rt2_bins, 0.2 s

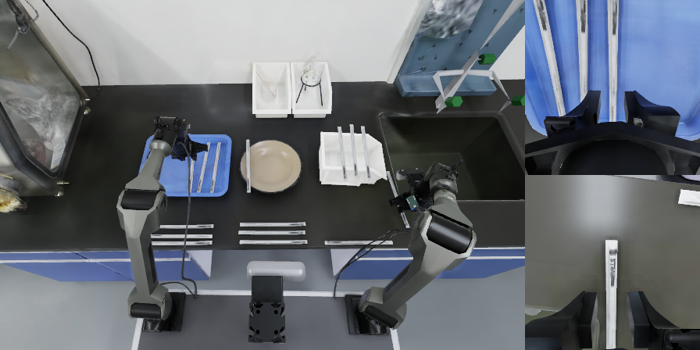R 313 -468 49, 0 0 -100, -13 99 0, 28. L 491 275 80, 18 0 -98, -4 100 -1, 27. Camera -82 -7 970, 49 2 -87, 1 -100 -1

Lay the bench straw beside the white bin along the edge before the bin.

0 128 128 119 128 128 128 172 129 128 112 128 135 127 171
